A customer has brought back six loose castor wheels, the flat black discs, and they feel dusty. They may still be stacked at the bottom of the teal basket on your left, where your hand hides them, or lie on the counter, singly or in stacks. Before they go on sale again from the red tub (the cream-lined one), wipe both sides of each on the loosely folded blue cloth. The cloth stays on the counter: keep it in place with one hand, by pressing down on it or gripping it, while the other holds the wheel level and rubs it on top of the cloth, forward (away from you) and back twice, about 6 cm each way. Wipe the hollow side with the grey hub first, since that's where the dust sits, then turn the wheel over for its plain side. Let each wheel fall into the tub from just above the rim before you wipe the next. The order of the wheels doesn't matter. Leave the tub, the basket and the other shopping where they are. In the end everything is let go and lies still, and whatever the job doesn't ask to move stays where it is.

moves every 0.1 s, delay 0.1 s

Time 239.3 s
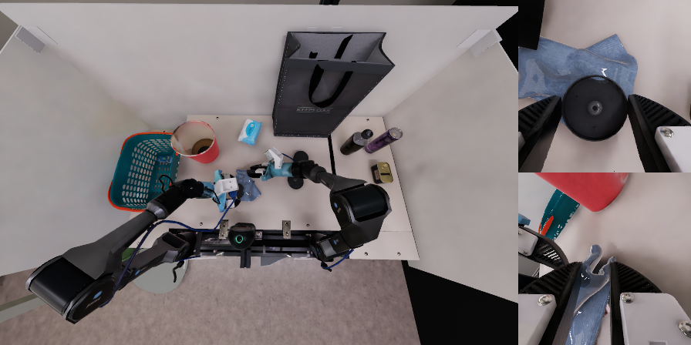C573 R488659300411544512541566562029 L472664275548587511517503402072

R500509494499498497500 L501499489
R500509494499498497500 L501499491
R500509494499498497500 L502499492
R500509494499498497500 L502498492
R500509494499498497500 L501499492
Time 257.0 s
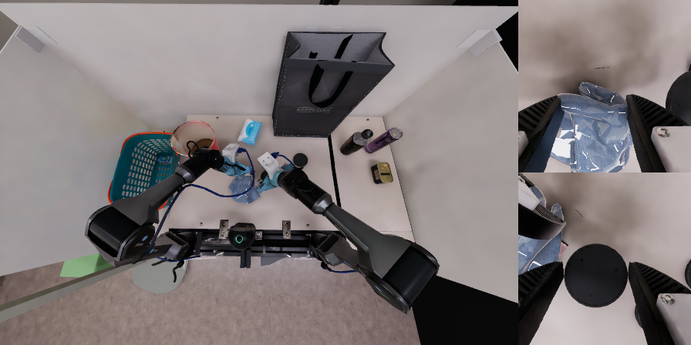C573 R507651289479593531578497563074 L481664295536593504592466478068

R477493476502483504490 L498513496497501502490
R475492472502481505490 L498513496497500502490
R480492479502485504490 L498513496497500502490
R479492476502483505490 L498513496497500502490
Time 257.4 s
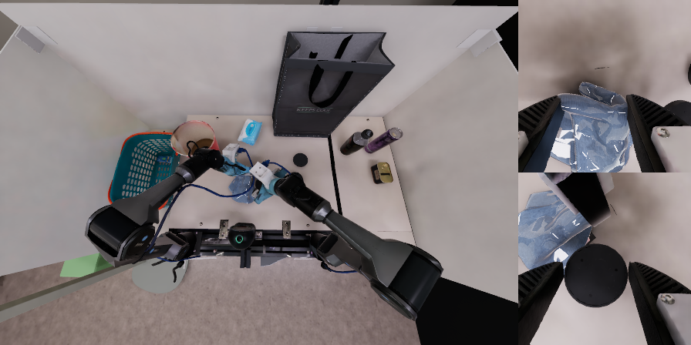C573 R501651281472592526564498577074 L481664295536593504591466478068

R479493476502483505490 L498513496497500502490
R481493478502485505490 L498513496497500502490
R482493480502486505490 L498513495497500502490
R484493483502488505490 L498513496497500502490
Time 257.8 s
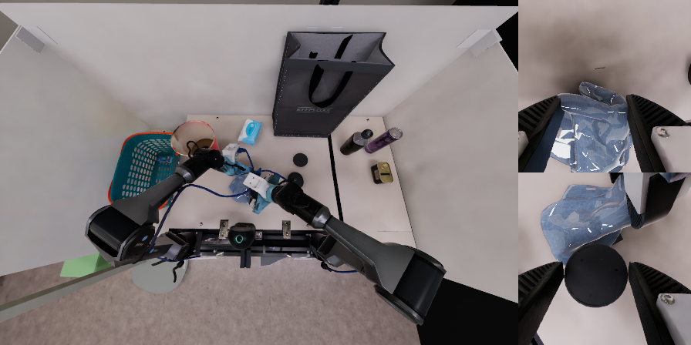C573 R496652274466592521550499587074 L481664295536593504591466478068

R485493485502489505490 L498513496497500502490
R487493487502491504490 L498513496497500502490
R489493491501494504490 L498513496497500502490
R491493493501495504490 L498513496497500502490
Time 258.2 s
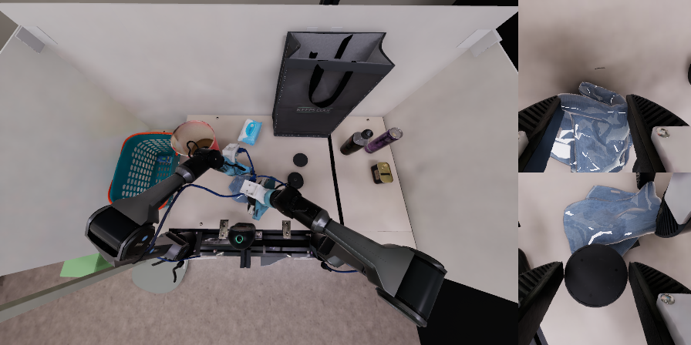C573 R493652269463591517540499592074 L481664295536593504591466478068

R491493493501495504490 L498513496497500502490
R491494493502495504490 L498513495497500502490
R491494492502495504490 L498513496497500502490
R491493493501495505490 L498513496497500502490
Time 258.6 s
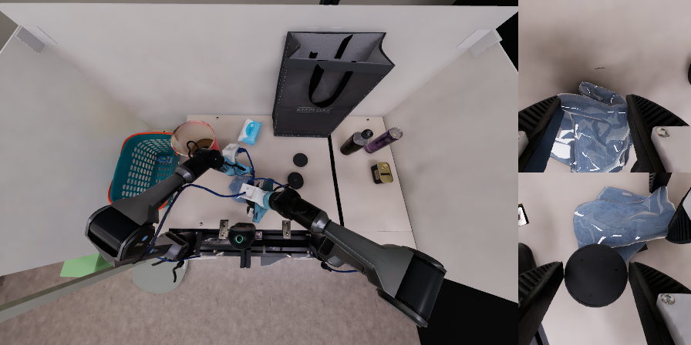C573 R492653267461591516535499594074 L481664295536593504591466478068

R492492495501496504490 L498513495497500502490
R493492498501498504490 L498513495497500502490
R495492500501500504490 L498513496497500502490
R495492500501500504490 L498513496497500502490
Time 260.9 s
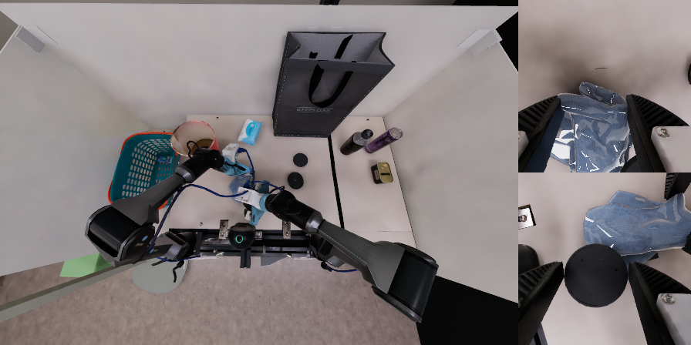C573 R489655266460590514532500595074 L481664295536593504591466478068

R504514499 L498513495497500502490
R507511508 L498513495497500502490
R509509517 L498513495497500502490
R511504530 L498513495497500502490
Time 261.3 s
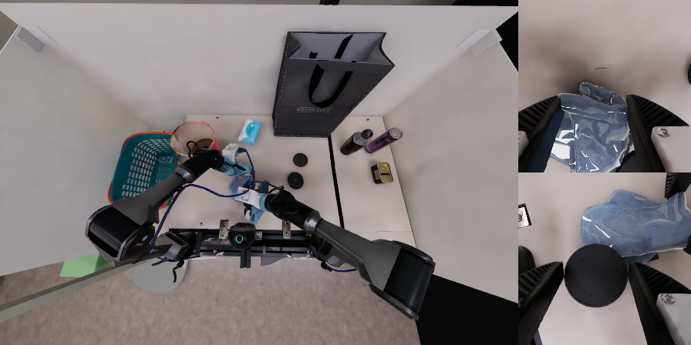C573 R489657268460590515532499595074 L481664295536593504591466478068

R512500538 L498513495497500503490
R510501530 L498513494497501503490
R508504525 L498513494496501503490
R508507521 L498512494497501502490
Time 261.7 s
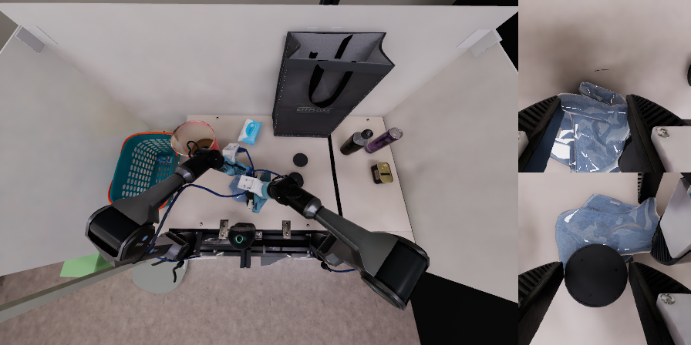C573 R491655278460590515532498595074 L481664296536593505591466478068

R505509503 L498512494497501502490
R502510488 L497512493496501503490
R498513472 L497512493496501503490
R497515460 L498512493496501502490
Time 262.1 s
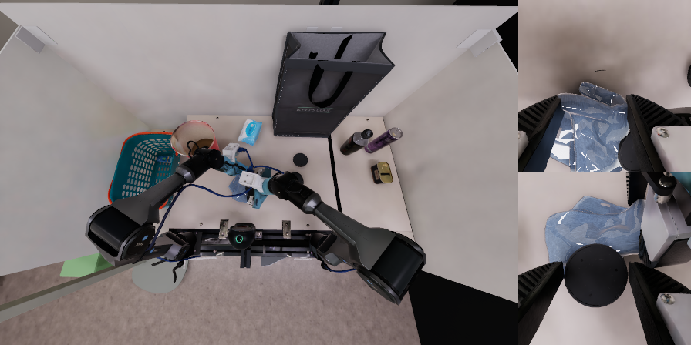C573 R490655278459590516533498594074 L481664296536593505592466478068

R500516464498499497490 L498512493497501502490
R503516469497499496490 L497512493497501503490
R505515473497500496490 L497512493496501503490
R508511491497500496490 L498512493496501502490
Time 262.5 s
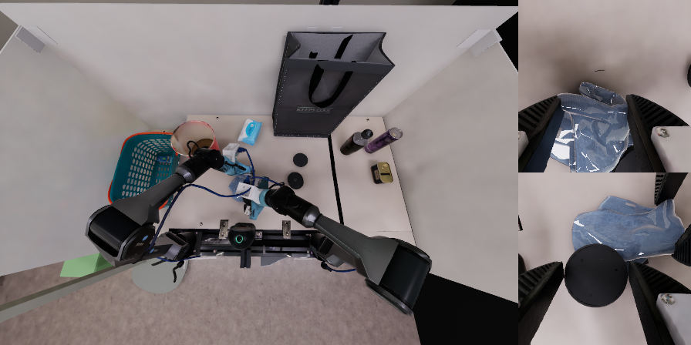C573 R488656269459590516532498595074 L481664296536593505592466478068

R511509507498500496490 L498512493497501502490
R514505524498500497490 L497512493497501503490
R514501535498501497490 L497512493496501503490
R511502529498501498490 L498512493496501502490
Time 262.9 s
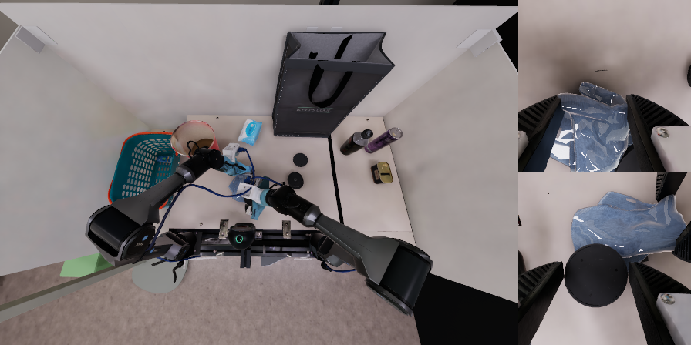C573 R490656273460590514531499595074 L481664296536593505592466478068

R509504525 L497512493496501502490
R508507522 L497512493496501503490
R505509505498500498490 L497512493496501503490
R502511488498500497490 L497512493496501502490
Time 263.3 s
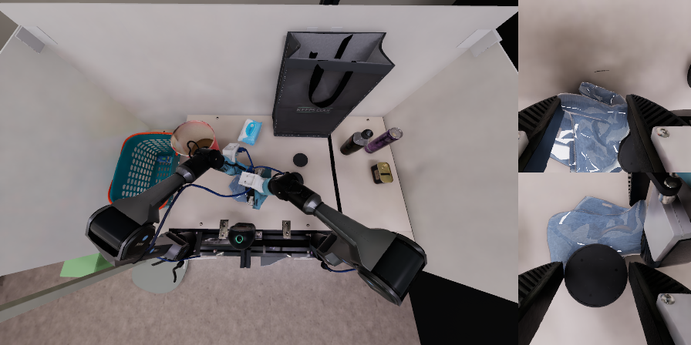C573 R491655280459590515532499595074 L481664296536593505592466479068

R500512477498500498490 L497512492496501502490
R499513472498500498490 L497512492496501503490
R500514471497499497490 L497512493496501503490
R503515474497500496490 L497512493496501502490
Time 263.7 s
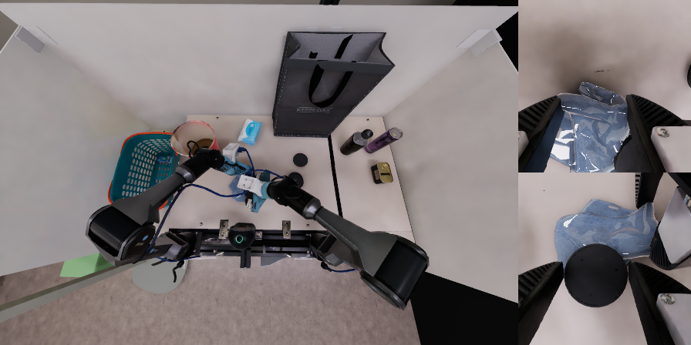C573 R489655275458589516532498595074 L481664296536593505592466478068

R506515477497500496490 L497512493496501502490
R508514483497500496490 L497512493496501503490
R508513486497500496490 L497512492496501503490
R507512487497500496490 L497512492496501502490
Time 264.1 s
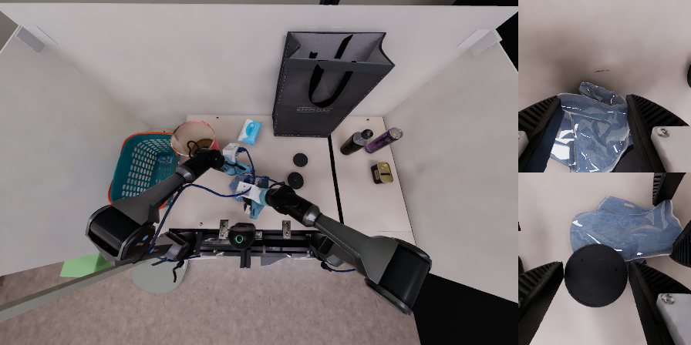C573 R488656271458590516533498595074 L481664296536593505591466478068

R506512486497500496490 L497512493496501502490
R506511485498500496490 L497512493496501503490
R506511485498500496490 L497512493496501503490
R506511488498500496490 L497512493496501502490
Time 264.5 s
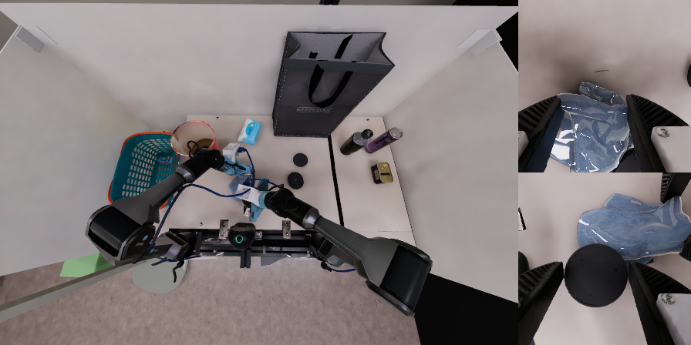C573 R488657268459590515533499594074 L481664296536593505591466478068

R507510492498500497490 L497512493496501502490
R507509495498500497490 L497512493496501503490
R507509496498500497490 L497512493496501503490
R508509496498500497490 L497512493496501502490
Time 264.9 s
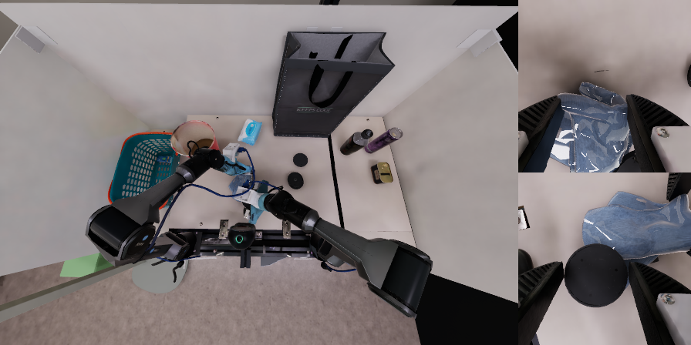C573 R488657267459590515533499594074 L481664296536593505591466478068

R508509496498500497490 L497512493496501502490
R507508495499500497490 L497512493496501503490
R506508495498499497490 L497512493496501503490
R506507496498499497490 L497512493496501502490
R505507497498500497490 L497512493496501502490
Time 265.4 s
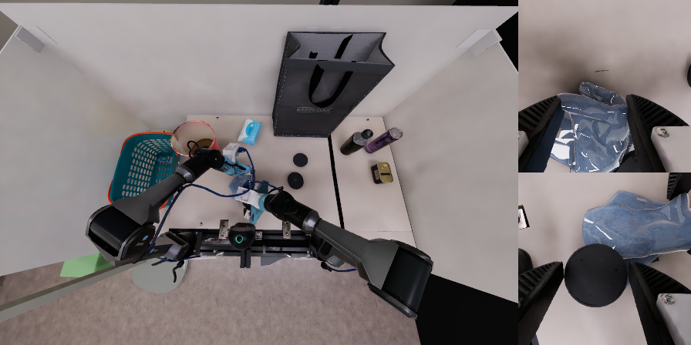C573 R488657267460590515533498595074 L481664296536593505591466478068

R505506496 L497512493496501503490
R504505497 L497512493496501503490
R504505497 L497512493496501502490
R503505497 L497512493496501502490
R503505497 L497512493496501503490
R503504498 L497512493496501503490
R503504498 L497512493496500502490
R502504498 L497512493496500502490
R502503498 L497512493496501502490
R502503498 L497512493496501502490
R502503498 L497512493496501503490
R502503499 L497512493496501503490
R502503499 L497512493496500502490
R502502499 L497512493496500502490
R502502499 L497512493496501502490
R502502499 L497512493496501502490
R502502499 L497512493496501502490
R502502499 L497512493496501502490
R502502499 L497512493496501502490
R504493498 L498506495496501502528
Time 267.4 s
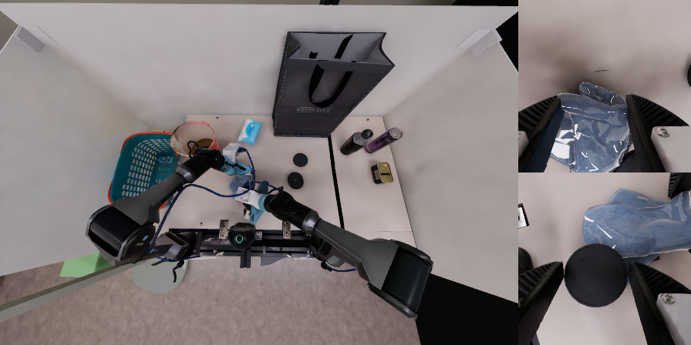C573 R488658266460590515533499594074 L481664296536593505591466478068

R507484497 L499500496496501502528
R506476498 L499501496496500502520
R500467503502500502490 L500494500
R489454512506500508490 L498484502
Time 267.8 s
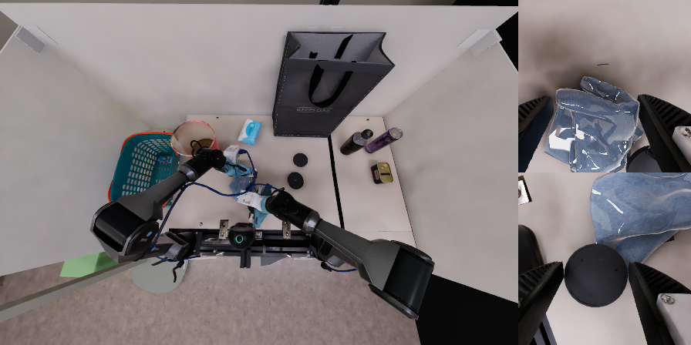C573 R496660260472596505531504595074 L481667294534594500592467479093

R480444519509501512490 L494476502
R477442520510501513490 L490465501
R479445518509501512490 L486457502
R476448516506505515490 L485454502503499497500
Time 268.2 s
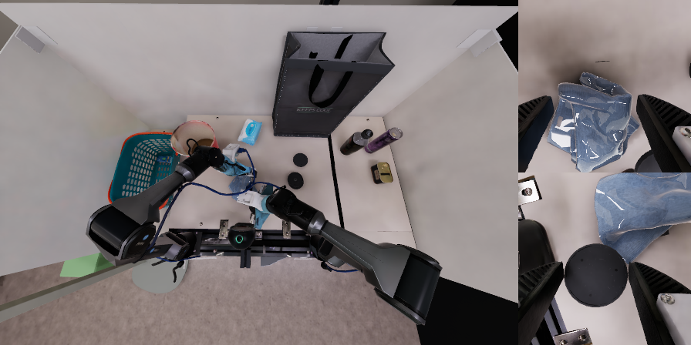C573 R495652261472596506531504595074 L479660293534594499592467479093

R473449515502508518490 L485454502504498493500
R468448515499513521490 L489455502506497489500
R464447513496515524490 L493455502507496486500
R462447512494517525490 L497456502507496485500
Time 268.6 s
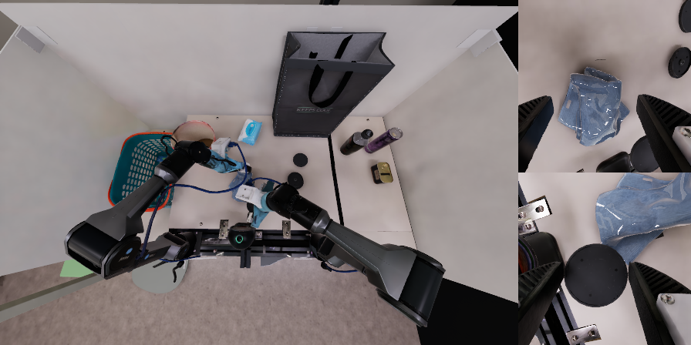C573 R492646261466594502541513590074 L476647295542591505589460481093

R462447513493518525490 L498458501507496484500
R462446514493519525490 L499458501507496484500
R463446515493519525490 L500457502508496483500
R465445517493519525490 L501456503508496484500
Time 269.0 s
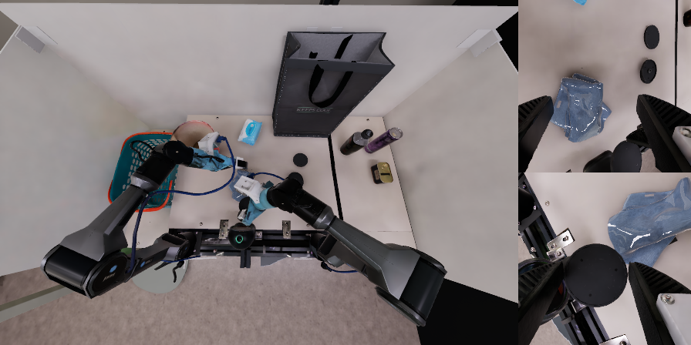C573 R486639261452588496554533577074 L476636296556581514582446483093

R466443519493519524490 L501456503509495484500
R467441521493519524490 L500455502509495484500
R469439521493519524490 L499455501510495485500
R471438522492518524490 L497453502511495485500
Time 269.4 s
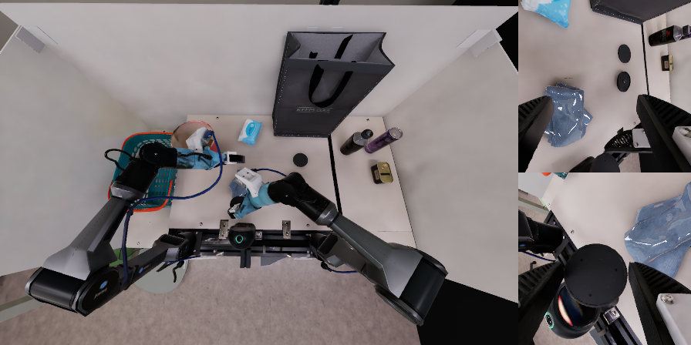C573 R479631262439579492561553559074 L476623297568569523573434483093

R473437523492518524490 L496453502512495486500
R475434525492517524490 L495452501512495486500
R476433526492517523490 L495452499513495486500
R479431527491517523490 L494452498513495487500
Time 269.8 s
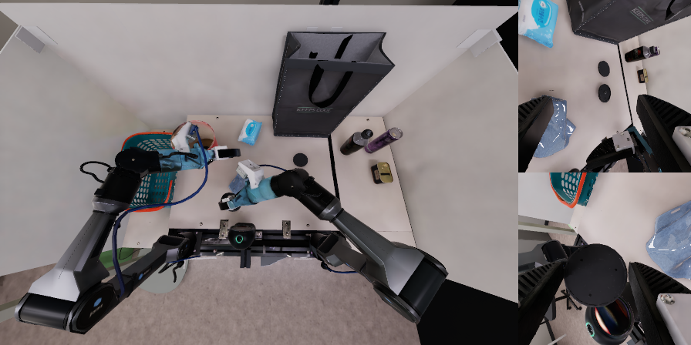C573 R474622264426567490560571538074 L475610298576555534563425479093

R481430527491517523490 L493452497514495487500
R484430528491517523490 L492451496515495487500
R486429529491516523490 L491450496515494488500
R490428529491516524490 L490448495516494488500
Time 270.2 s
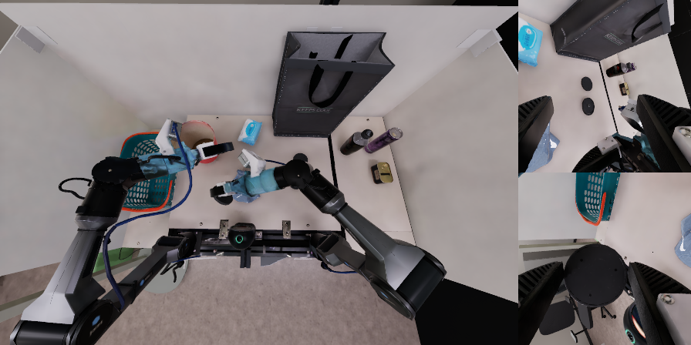C573 R470611269416553491552584514074 L474597298580539545554420473093

R493427530491516524490 L489448495516494488500
R497426530491516524490 L488448494516494488500
R501426530492516524490 L487447493516494488500
R505425531492516525490 L486449491516494488500
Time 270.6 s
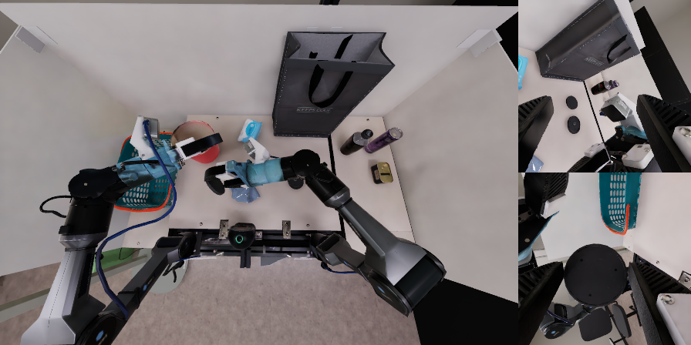C573 R468599275407537496537592491074 L470582298581521555545418464093

R508425532492516525490 L486450488516495489500
R509426531494514524490 L488459485514496490500
R509430528496512521490 L491468483512498492500
R508436524499510519490 L495477483510499494500
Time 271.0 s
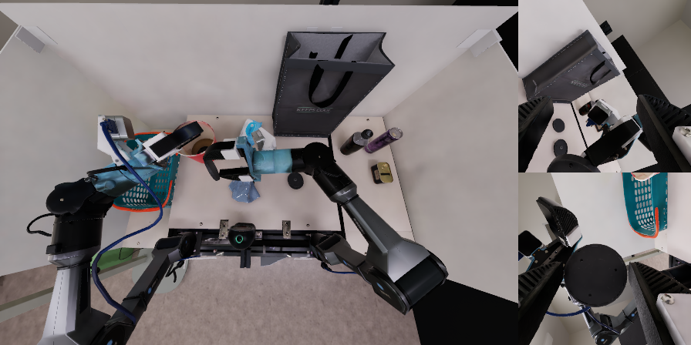C573 R470587283402519503517594472074 L465570296578503563539419457093

R507445519501509515490 L497482485508500496500
R507450517502508513490 L499486485507500497500
R507453515503508512490 L500489486506500498500
R507454515504507511490 L500491486506500498500
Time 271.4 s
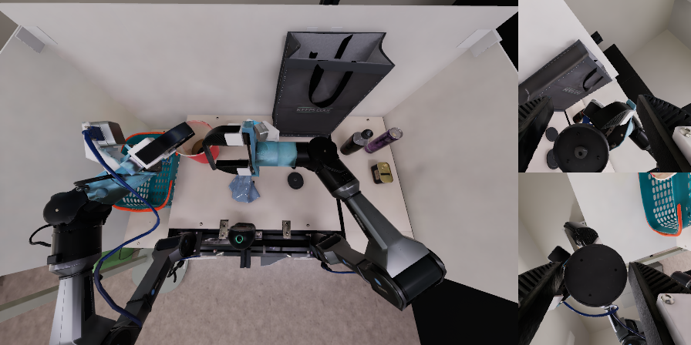C573 R470581287401510506508593465074 L464567294577497564536419453093

R506456513505507510490 L500492487506500498500
R506457512505507509490 L500492488505500498500
R507457511505507509490 L501492488505501499500
R507457512505507509490 L501491488505501499500
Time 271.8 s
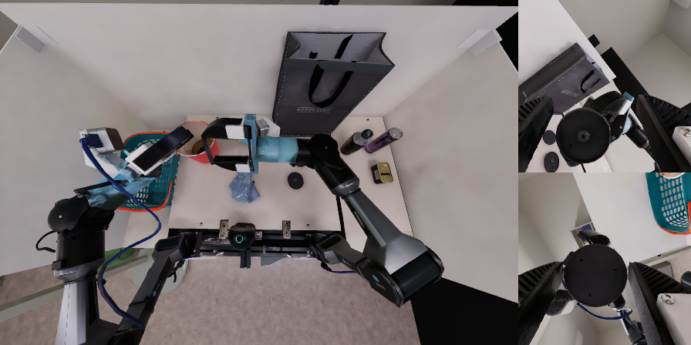C573 R470578289400507507504592462074 L463567292576494565535419452093

R507458512505507509490 L501492489505501499500
R507461510506507508490 L502492490504501499500
R507464508507506507490 L502492491504501500500
R507465507507506507490 L502493492504501500500
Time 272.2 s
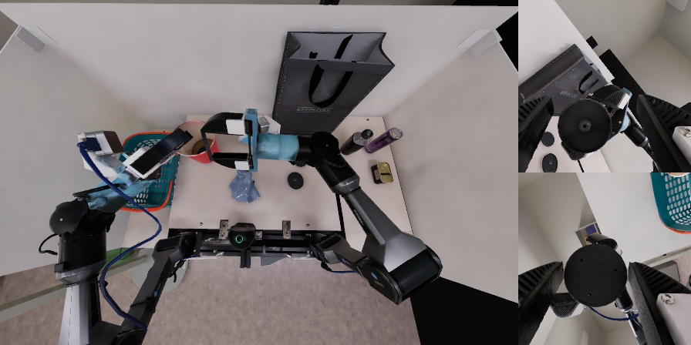C573 R470577290400505508501592460074 L463566291576492565534420451093

R507465507507506507490 L502493493503501500500
R507465506508506507490 L502493493503501500500
R506470505507506505490 L502494494
R505479503506504503490 L501495496
